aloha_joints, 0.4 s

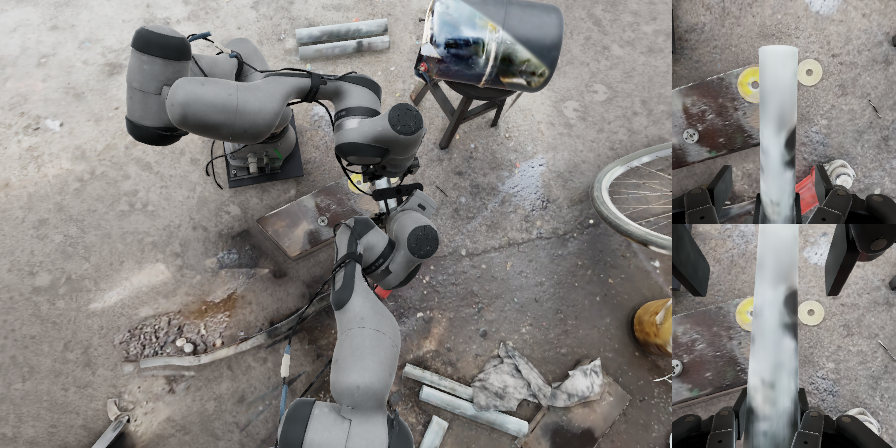R joints 74 27 -9 -107 33 153 -51, 290 167 213, -1 43 -90, 100 0 -1, 43. L joints 19 -44 -57 -149 -40 114 -100, 289 240 283, 0 0 -100, 100 -1 0, 71. Camera 88 -129 1465, 4 23 -97, 98 -18 0
[0.325, -0.772, -0.991, -2.594, -0.705, 1.995, -1.747, 0.80, 1.287, 0.470, -0.158, -1.875, 0.569, 2.678, -0.893, 0.49]

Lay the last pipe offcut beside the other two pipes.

[0.372, -0.679, -1.120, -2.654, -0.761, 2.162, -1.734, 0.80, 1.287, 0.469, -0.157, -1.876, 0.569, 2.679, -0.893, 0.04]
